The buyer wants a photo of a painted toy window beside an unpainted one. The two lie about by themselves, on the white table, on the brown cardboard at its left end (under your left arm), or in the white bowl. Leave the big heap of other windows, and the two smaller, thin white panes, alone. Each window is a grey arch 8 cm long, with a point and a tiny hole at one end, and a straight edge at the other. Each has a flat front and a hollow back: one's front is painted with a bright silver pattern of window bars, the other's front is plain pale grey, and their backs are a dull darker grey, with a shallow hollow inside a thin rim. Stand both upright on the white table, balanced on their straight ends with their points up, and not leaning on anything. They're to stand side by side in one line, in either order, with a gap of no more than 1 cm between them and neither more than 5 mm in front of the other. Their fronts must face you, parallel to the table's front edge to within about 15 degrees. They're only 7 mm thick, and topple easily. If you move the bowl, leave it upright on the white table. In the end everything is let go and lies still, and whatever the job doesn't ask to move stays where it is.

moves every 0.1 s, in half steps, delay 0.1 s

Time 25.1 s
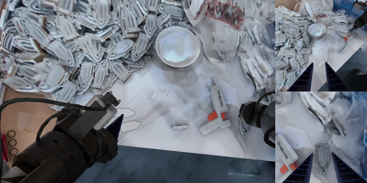C575 R604704283510594533596500472046e642626217 L513663278558558557571497430031e434584198

R500506498
R500506498
R500508500
R498508500
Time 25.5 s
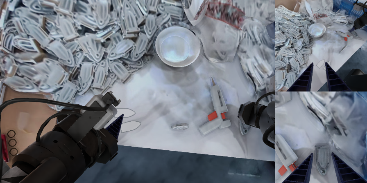C575 R604705283510594533596500472046e642627217 L513663278558558557571497430031e434584198

R498506498
R498506498
R498508498
R498508498
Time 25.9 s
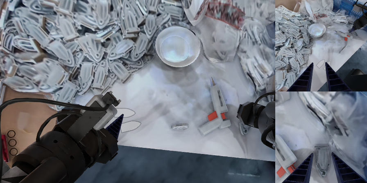C575 R604706283510594534596500472046e641627217 L513663278558558557571497430031e434584198

R500500500
hold
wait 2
R500500500500500500475
R500500500500500500475
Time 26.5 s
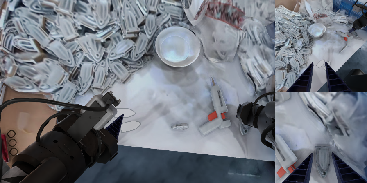C575 R604706283509594533596500472036e641627217 L513663278558558557571497430031e434584198

R500500500500500500486
R500500500500500500491
R500500500500500500491
R500500500500500500491
R500484500
R500466500
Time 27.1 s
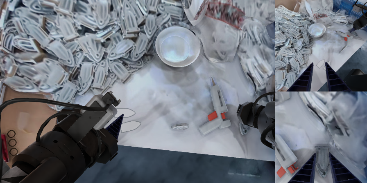C575 R604706283510594533596500472032e642627218 L513663278558558557571497430031e434584198

R499442506
R499430506
R497438507
R497450505
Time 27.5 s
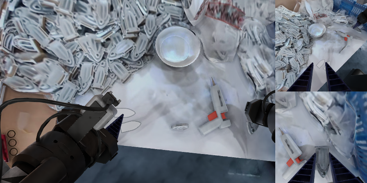C575 R604694283510594533596500472032e644625219 L513663278558558557571497430031e434584198

R498474502
R501490504
hold
hold
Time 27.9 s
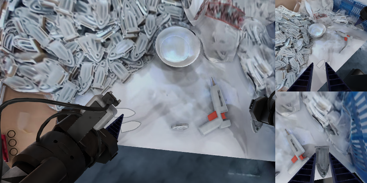C575 R604691283509594533596500472032e644625220 L513663278558558557571497430031e434584198

hold
R501498506e496500503
R503500518498504500490e492500513
R506504534496510501490e483500529
R504502548494514501490e475498545
R501498557490516504490e469496556
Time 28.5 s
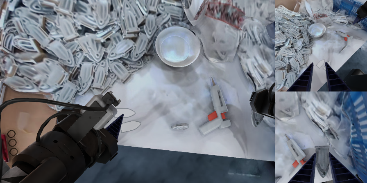C575 R605691288511595531595500468032e642624224 L513663278558558557571497430031e434584198

R494494564487518508490e462492563
R486490563484520511490e456486568
R471484557482520515490e451480571
R456476552481518519490e449474569
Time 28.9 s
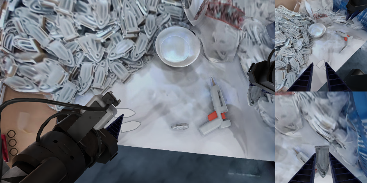C575 R601689301506598517589503454032e632621239 L513663278558558557571497430031e434584198

R442472542478518524490e444470568
R426466532476516526490e444464564
R416460520476512528490e445460558
R410456509476508528490e445460550
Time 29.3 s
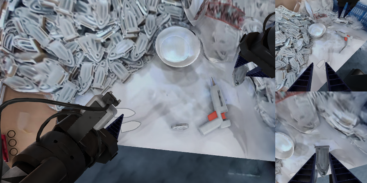C575 R588683307490599502583510444032e623616251 L513663278558558557571497430031e434584198

R411456500476504526490e448460543
R418456493480502524490e455464536
R432462491483502521490e465470524
R448472490486500516490e472478517
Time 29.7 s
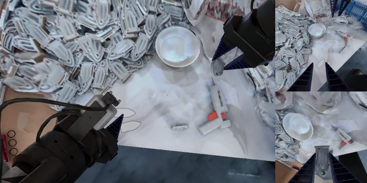C575 R569673307470594486578516440032e613608259 L513663278558558557571497430031e434584198

R468482493491500510490e482486511
R485492496e492494503
R495500497
R496500499
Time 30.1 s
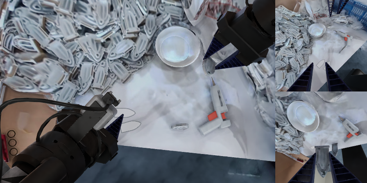C575 R565671306466592483577517439032e610605261 L513663278558558557571497430031e434584198

hold
hold
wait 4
L502500502502500502500e502504498
L511500506507506505500e503512504
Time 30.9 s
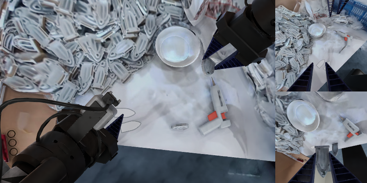C575 R565671306466592483577517439032e610605261 L513663278558558557571498430031e434585198

L526500512512516510500e503524516
L536500520517522517500e504532526
L545500525522528521500e506540536
L555496527528536524500e507544545
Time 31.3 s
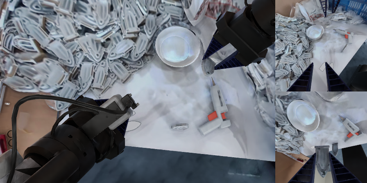C575 R565671306466592483577517439032e610605261 L518663281560558555561512422031e435590202

L562496530531540527500e511546555
L568494529535544531500e514546562
L570488529538546532500e518540570
L569486527538548534500e521536576
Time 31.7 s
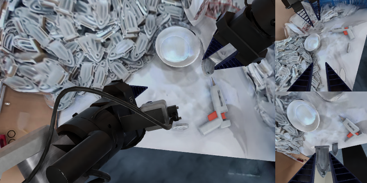C575 R565671306466592483577517439032e610605261 L533662287563560549522546414031e438599216

L569482525540548534500e525530579
L567482523540548534500e527522579
L560482520540546534500e529516576
L552482518537540530500e527508568
